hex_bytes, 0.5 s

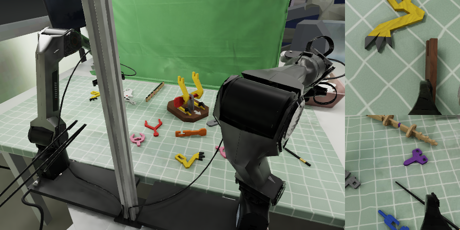R 351 304 591, 29 66 69, 93 -1 -38, 34. L -307 465 965, -25 87 43, 86 -1 51, 32. Camera 531, 0 54 84, 100 0 0

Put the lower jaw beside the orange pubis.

800800800800800800ABD7DD7D594C8277D1818AEF
